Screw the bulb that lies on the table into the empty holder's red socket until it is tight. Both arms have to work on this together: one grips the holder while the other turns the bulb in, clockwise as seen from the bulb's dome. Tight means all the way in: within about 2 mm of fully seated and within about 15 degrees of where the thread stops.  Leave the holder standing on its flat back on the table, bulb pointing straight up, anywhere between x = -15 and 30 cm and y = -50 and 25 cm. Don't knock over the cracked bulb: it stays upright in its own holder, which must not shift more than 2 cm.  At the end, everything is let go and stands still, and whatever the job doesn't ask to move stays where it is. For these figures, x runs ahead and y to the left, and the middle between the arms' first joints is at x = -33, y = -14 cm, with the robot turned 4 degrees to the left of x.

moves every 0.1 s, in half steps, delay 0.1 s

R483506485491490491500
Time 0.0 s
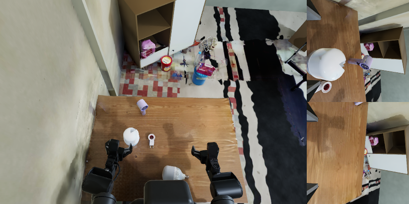C564 R577781318494560580600499509107e586773204 L462779322513557581598501483107e442774208

R467512473484480483500
R457506470484474479500
R457508470482474480500
R463512467478476478500e637462596
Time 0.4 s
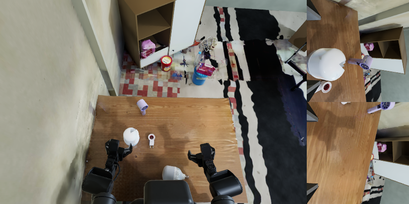C564 R569783313489567573597490523107e594772209 L462779322513557581598501483107e442774208

R471512464475476472500e639452622
R466510455471470468500e645436640
R463508447469466465500e648414655
R467512441464464461500e635400667
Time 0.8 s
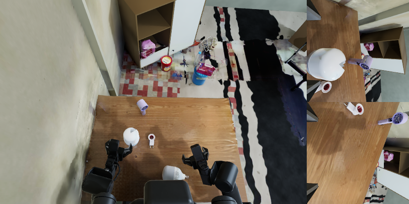C564 R561786309487573567592484536107e609767221 L462779322513557581598501483107e442774208

R474520438464464457500e622380676
R481526443466468457500e598360680
R484526451470470458500e560358673
R480524458475472464500e521366665
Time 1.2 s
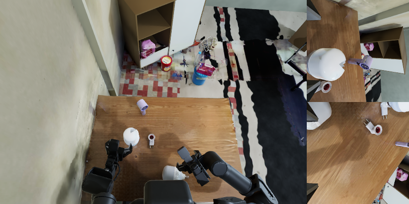C564 R552788300489586550579477557107e626750247 L462779322513557581598501483107e442774208

R476520460477470466500e488374662
R475518462479470466500e460384656
R471518464479470466500e435398644
R471516470481470468500e417416626
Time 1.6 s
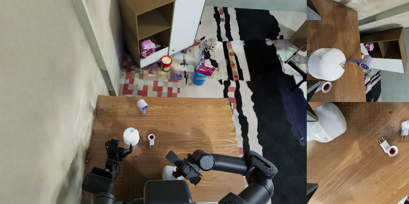C564 R545791291497594533563476574107e624733273 L462779322513557581598501483107e442774208

R470512477485472471500
R465512473484474475500
R461512471484474477500
R466512475484476481500
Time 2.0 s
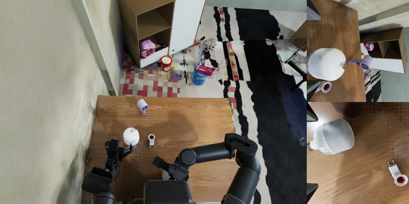C564 R538794284510597521543477587107e606722292 L462779322513557581598501483107e442774208

R472510478486480483500e415460542
R478508482489484487500e425452535
R490502497497490492500
R492504497497494492500
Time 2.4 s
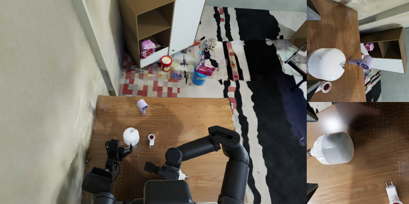C564 R532796280517598514529482594107e590715300 L462779322513557581598501483107e442774208

R489506491495494492500e453464514
R487504491495492492500e447454515
R494500499497492494500
R494504497497494494500
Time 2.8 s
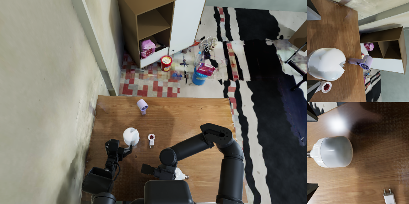C564 R530796278521597511524484596107e582709302 L462779322513557581598501483107e442774208

R493504493495494494500e462476505
R491504493495494494500e458474506
R494500503500494496500
R498502500
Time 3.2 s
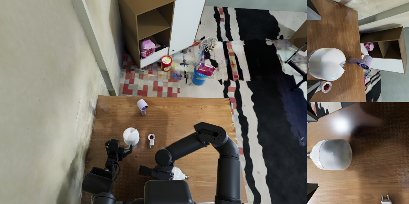C564 R529797276524597509519486597107e576706303 L462779322513557581598501483107e442774208

hold
hold
hold
R509530505
R515558513
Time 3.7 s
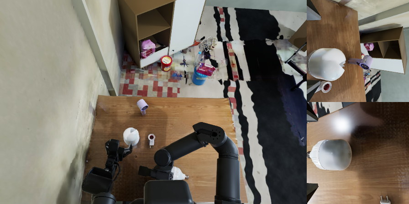C564 R528798277524597510518486597107e575707303 L462779322513557581598501483107e442774208

R519568512
R517562509
R516554503
R514546499
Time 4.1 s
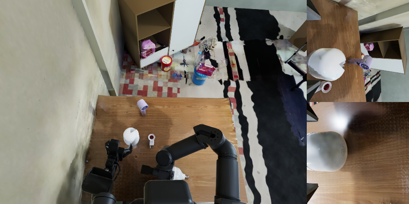C564 R531810280524597510518486597107e577715302 L462779322513557581598501483107e442774208

R508528499
R506522499e511532491
R506522501e513534491
R506522497
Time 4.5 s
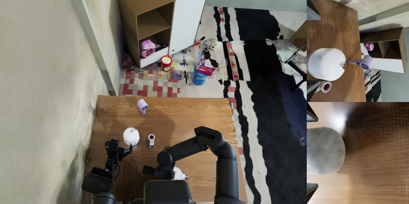C564 R533816280524597510518486597107e578720301 L462779322513557581598501483107e442774208

R504516500
R504514500
R504514500
R504514500
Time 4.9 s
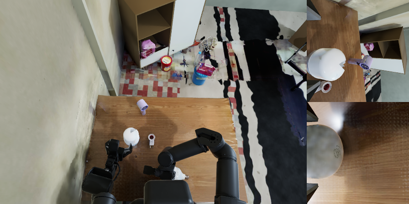C564 R534819280524597509518486597107e580724300 L462779322513557581598501483107e442774208

R504512500e507522491
R504510500e509522491
R500506498500502500460
R498502500500500500460
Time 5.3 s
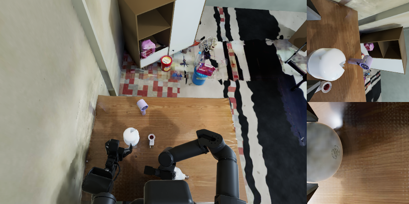C564 R535821280524597509518486597103e581727299 L462779322513557581598501483107e442774208

R498500500500500500460
R498500500500500500460
R500500500500500500460
R500500500500500500460
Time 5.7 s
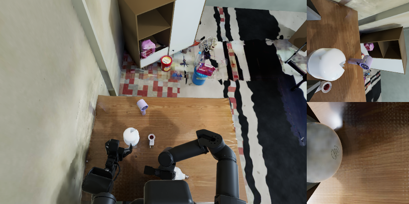C564 R535822280525596509518486597094e581727299 L462779322513557581598501483107e442774208

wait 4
R496470504499498514490
R491442509500496526490
R493442511502498524490
R493446517500496526490 Le480494500
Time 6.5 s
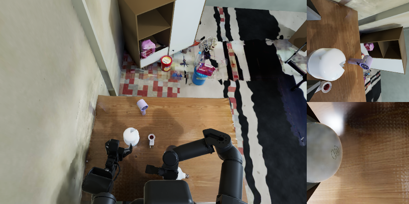C564 R534815281514599510518488598094e589724298 L462779322513557581598501483107e442774208

R494440525499494534490 Le474492500
R493434539501494538490 L492502501
R493438539501494538490
R496446543501494538490 L524506482504498498500
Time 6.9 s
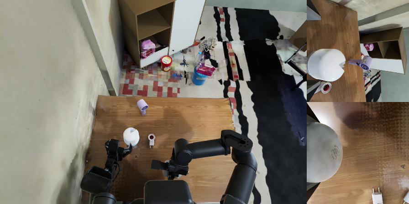C564 R532804287490599509516493598094e606720293 L461779322513557581599502483107e439773206

R498450546501494538490 L545510466508496499500e470466434
R500454548501496536490 L562522454506498497500e462458431
R500456548501496536490 L564528456504498498500
R500462550501494536490 L565534464504498498500
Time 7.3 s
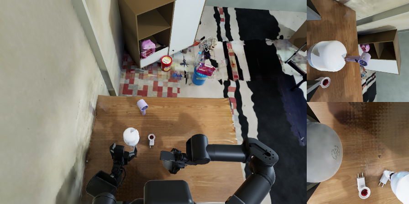C564 R531795297463593508513496599094e624718280 L469780317510551586599503487107e436768197

R503466552501494536490 L569536468506498495500
R505472552499496536490 L568542474504498496500
R503476554499496534490 L568546478504496496500e496496498
R503482554499496534490 L563546486506496495500e501506508
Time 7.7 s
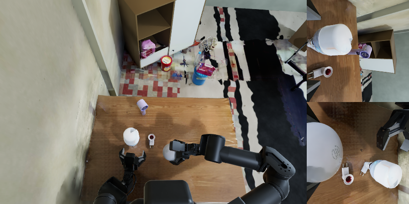C564 R530787307439579506508498600094e634716269 L481786313508545589599503489107e436765192

R501484554499496536490e510524475 L562548492506496495500
R503490552499496536490e503532484 L554550501506494497489
R499490552499496536490 L553550509506494497489
R496494551499494534490 L548552518506494497480
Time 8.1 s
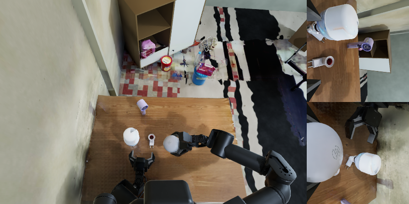C564 R530783318420560503504500600094e635720265 L493794313507539592600502492102e439767193

R492494551499494536490 L540554525508492495486
R492498545499496532490 L529550530506492495480e512526549
R493502535500496526490 L519544530504492498486e501524554
R492500527500496522490 L511532529504494500491
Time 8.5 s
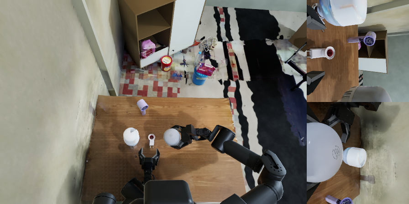C564 R528781327408540499500500600094e632727267 L502802318504533594600501495079e445772200

R497500516499500514490 L501524516
R497500512499500510490 L493520515500494498494
R495498510501498512490 L491520517502494498494e487508533
R493498513501498512490 L491522517500494498500e481508538
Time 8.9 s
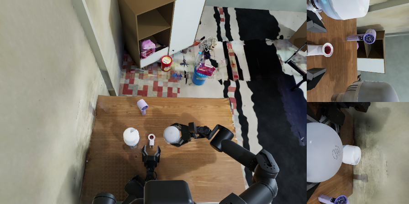C564 R527781330405530498498501600094e628731269 L505806322503531595600501496071e447774205

R495500510499498510490 L491518515
R497498508501498508490 L491514513500494498500
R497498506501498506490 L489516511500494498500
R497498506501498508490 L489516511498494498500e486504527
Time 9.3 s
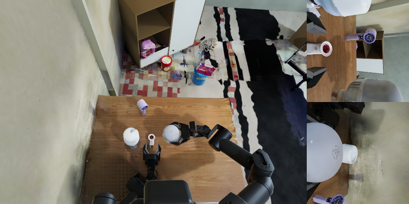C564 R526781332403524497497500600094e625735271 L506808325503529596600501497068e446776210

R495498509501498508490e488520499 L489516511498494498500e483504530
R497500506 L487512511
R498498504 L486512503
L484510501498494498500
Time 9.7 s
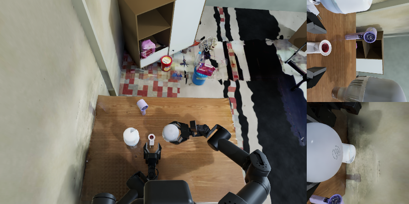C564 R526781333402520496496500600094e623737271 L506809326503528596600501497068e445776214

L484510499498494498500
L484510499498494498500
L484510501496494498500
L488508501
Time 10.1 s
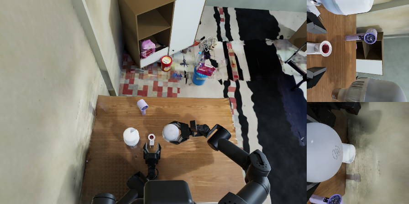C564 R526781333402520496496500600094e623737271 L505809326502528596600500498068e445776214

L492502501
L496500500
hold
hold
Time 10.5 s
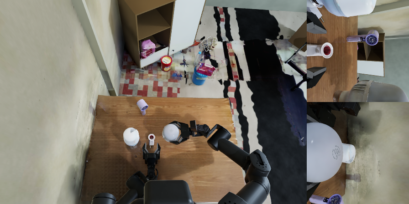C564 R526781333402520496496500600094e623737271 L504810326500529596600500500068e445777214

L500520518500500500495
L499536532500500500495
L500532526
L502526522500500500494e499504532
L504528520500500500495e495504537
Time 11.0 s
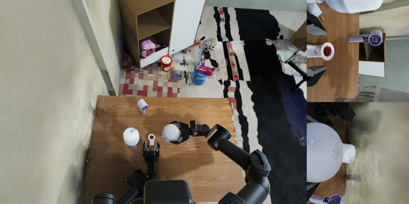C564 R526781333402520496496500600094e623737271 L504815331500529596600499500063e446778218

L502528520
L503518512
L505516508
L505514508
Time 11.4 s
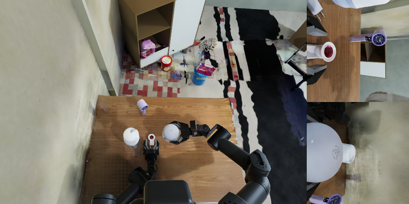C564 R526781333402520496496500600094e623737271 L504819334500529596600500500059e446778223

L503516508e492500525
L503512508e490500527
L503512508
L505514508
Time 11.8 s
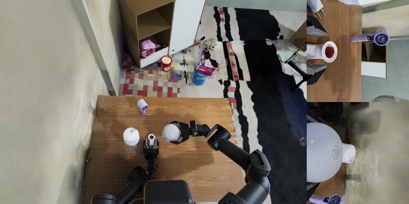C564 R526781333402520496496500600094e623737271 L504821336500529596600500500059e446778226

L505512506
L504506502500502500460
L504504500500502500460e493500509
L504504500500502500460e493500509
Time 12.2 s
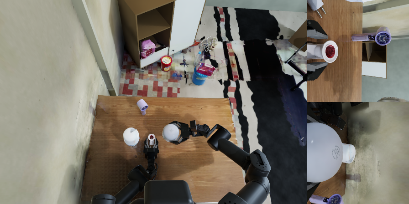C564 R526781333402520496496500600094e623737271 L504823337500529596600500500041e446779228

L502502500500502500467
L502502498500500500467
L502502498500500500467
hold
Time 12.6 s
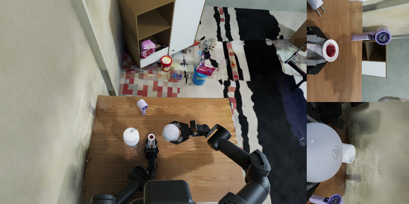C564 R526781333402520496496500600094e623737271 L504823337501529596600500499033e446778229

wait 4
R476502498 L509498493
R454504498 L517492488
R439504495 L531492483
R445508495 L534494481
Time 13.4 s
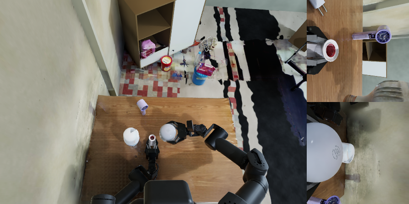C564 R520782333402520496496500600094e621738273 L506823336500529596600500500033e446779228

R465506495 L525498488e503500510
R472506497 L515504491e497500514
R472508499 L514500497
R470508497500500502490 L516502495
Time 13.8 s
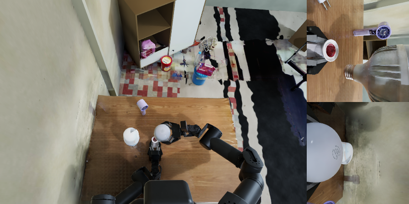C564 R512783333402520496496500600094e618740275 L511823333500529596600500500033e448779229

R478508498e488516499 L512502495
R484512497 L506502497
R488510499 Le491498515
R492510499 Le490498519
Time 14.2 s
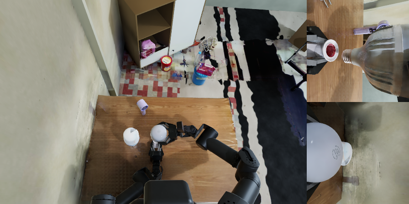C564 R508784333402519496496500600094e615743276 L512823332500529596600499500033e448779230

R492510499
R492512499
R490512499
R494510499
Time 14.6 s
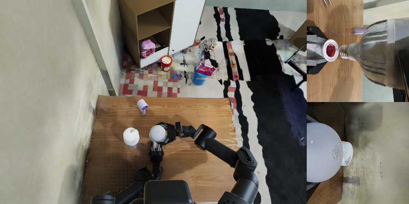C564 R506786333402519496496499600094e613744276 L512823332501528596600500499033e447779232

R498506498
R500504498 Le491498513
Le493498511
hold
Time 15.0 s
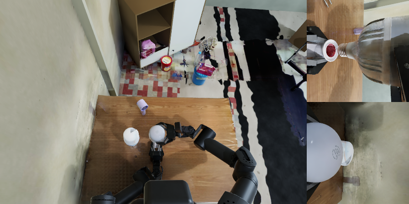C564 R506786333402519496496500600094e612744276 L512823332501529596600499500033e447779232

hold
hold
hold
R500504500498502498506
R502508500
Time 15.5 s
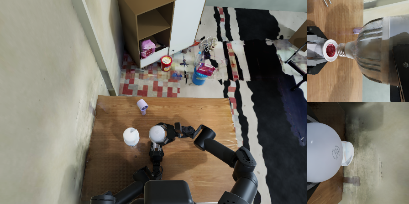C564 R506787333402519496496500600094e612745276 L513823332501528596600500499033e447779233

R504514498
R504518500
R500522498
R500522500
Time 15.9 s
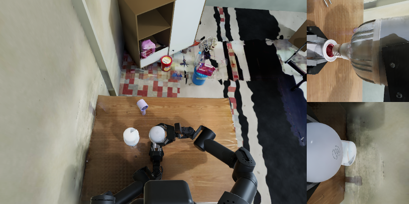C564 R506789333402520497497500600094e612745276 L513823332501528596600500499033e447779233

R500522500
R500520500
R500512500
R500506502500512500500
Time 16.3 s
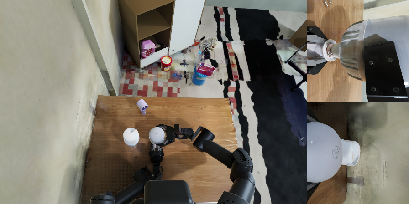C564 R506793332402520497497501600094e610747275 L513823332501528596600500499033e447779233

R501506506500526500500
R505506506500534500500
R505504506500534500500
R505502506500532500500
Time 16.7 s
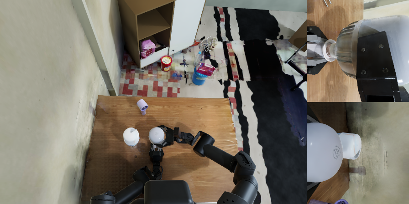C564 R506795334403520515516500599094e614748271 L512823332501528596600500499033e446779233

R505502506500532500500
R505500506500532500500e513516467
R505500506500532500500e511518467
R505498506498534502500
